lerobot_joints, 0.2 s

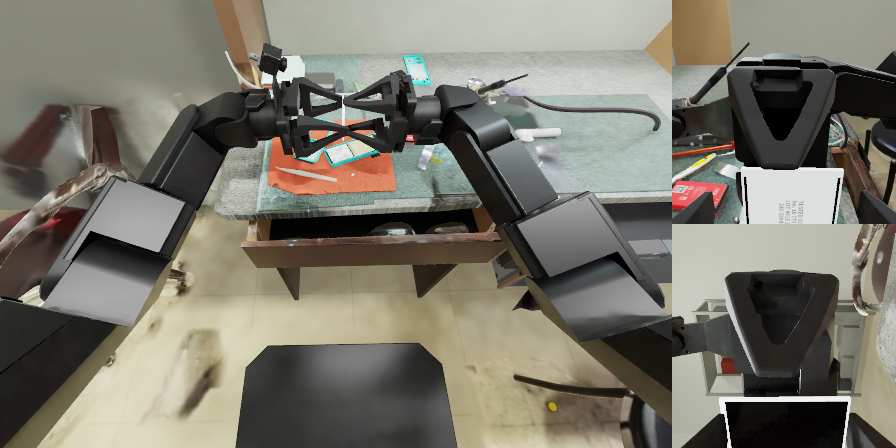R joints -33 17 28 -84 -120 -15 65, 577 -5 135, 0 100 1, 1 1 -100, 52. L joints 38 -17 -26 68 52 -72 -24, 574 11 139, 1 -100 2, -100 -1 0, 65. Torso joints 116. Base. Camera 216 22 429, 49 0 -87, -2 -100 0
{"right_j1.pos": -32.8, "right_j2.pos": 17.3, "right_j3.pos": 28.1, "right_j4.pos": -83.6, "right_j5.pos": -119.8, "right_j6.pos": -15.0, "right_j7.pos": 64.8, "right_grip.pos": 52, "left_j1.pos": 37.6, "left_j2.pos": -17.0, "left_j3.pos": -26.1, "left_j4.pos": 67.8, "left_j5.pos": 52.2, "left_j6.pos": -71.6, "left_j7.pos": -23.6, "left_grip.pos": 65, "t1.pos": 115.7, "forward.pos": 0.0, "left.pos": 0.0, "turn_left.pos": 0.0}

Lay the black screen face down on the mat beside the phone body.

{"right_j1.pos": -32.8, "right_j2.pos": 17.3, "right_j3.pos": 28.1, "right_j4.pos": -83.6, "right_j5.pos": -119.8, "right_j6.pos": -15.0, "right_j7.pos": 64.8, "right_grip.pos": 48, "left_j1.pos": 37.6, "left_j2.pos": -17.0, "left_j3.pos": -26.3, "left_j4.pos": 67.8, "left_j5.pos": 52.1, "left_j6.pos": -71.6, "left_j7.pos": -23.6, "left_grip.pos": 66, "t1.pos": 115.7, "forward.pos": 0.0, "left.pos": 0.0, "turn_left.pos": 0.0}
